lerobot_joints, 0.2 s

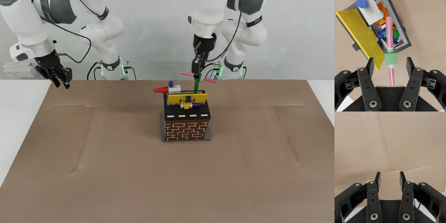R joints 32 -17 -35 -116 -10 101 15, 484 -462 295, 0 -1 -100, -22 -98 1, 40. L joints -36 2 -3 -88 0 91 81, 469 88 356, -1 1 -100, -90 43 1, 60. Camera 1058 -40 876, -60 1 -80, 0 100 1
{"right_j1.pos": 32.3, "right_j2.pos": -17.2, "right_j3.pos": -34.9, "right_j4.pos": -115.6, "right_j5.pos": -9.9, "right_j6.pos": 101.3, "right_j7.pos": 14.8, "right_grip.pos": 46, "left_j1.pos": -36.2, "left_j2.pos": 1.5, "left_j3.pos": -2.6, "left_j4.pos": -88.4, "left_j5.pos": 0.2, "left_j6.pos": 90.5, "left_j7.pos": 80.7, "left_grip.pos": 68}

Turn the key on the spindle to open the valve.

{"right_j1.pos": 32.3, "right_j2.pos": -17.2, "right_j3.pos": -34.9, "right_j4.pos": -115.6, "right_j5.pos": -9.9, "right_j6.pos": 101.3, "right_j7.pos": 14.8, "right_grip.pos": 45, "left_j1.pos": -36.1, "left_j2.pos": 0.2, "left_j3.pos": -2.5, "left_j4.pos": -92.8, "left_j5.pos": -0.3, "left_j6.pos": 93.8, "left_j7.pos": 80.4, "left_grip.pos": 68}
